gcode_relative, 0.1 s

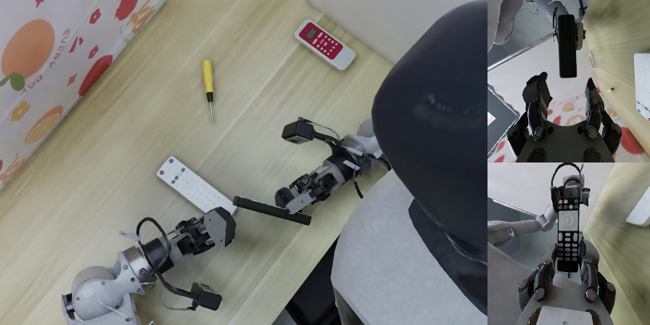R 213 46 134, 13 98 15, 32 10 -94, 41. L 278 140 163, -22 -97 -12, 38 2 -93, 66. Camera 151 215 1206, 16 -16 -97, -71 -71 0

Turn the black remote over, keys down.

T1 G91 G1 X0.0 Y0.0 Z0.0 A0.0 B0.0 C0.0 S21.5
T2 G91 G1 X-2.3 Y-4.8 Z-1.5 A0.0 B0.2 C0.0 S65.8
